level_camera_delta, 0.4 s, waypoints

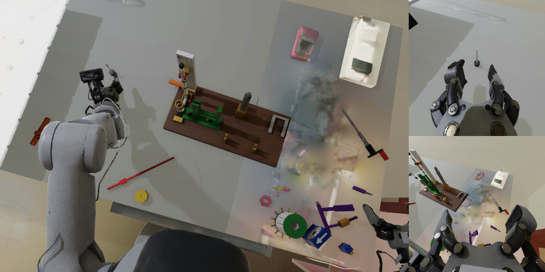R 465 711 -10, -12 26 96, 99 -2 13, 121. L -355 946 426, -18 39 90, 98 0 20, 50. Camera 1031, 0 98 21, 100 0 0

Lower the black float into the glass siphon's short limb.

L490521550502517501472
